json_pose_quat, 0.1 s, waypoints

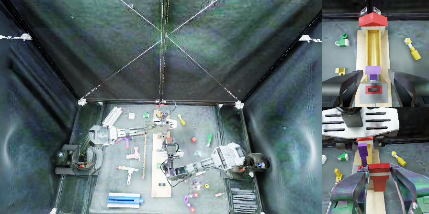R 91 -49 188, 97 0 -26, 0 -100 0, 31. L 217 -12 142, 50 -1 -86, 0 -100 1, 45. Camera -208 17 1216, 45 -1 -89, 2 -100 2
{"right": {"position": [0.091, -0.049, 0.188], "rotation": [0.003, -0.794, 0.000, -0.609], "gripper": 0.031}, "left": {"position": [0.217, -0.012, 0.142], "rotation": [0.004, 0.966, 0.000, 0.260], "gripper": 0.045}}

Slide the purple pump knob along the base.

{"right": {"position": [0.091, -0.050, 0.187], "rotation": [0.005, -0.795, 0.001, -0.606], "gripper": 0.000}, "left": {"position": [0.221, -0.010, 0.142], "rotation": [0.002, 0.965, 0.000, 0.261], "gripper": 0.000}}
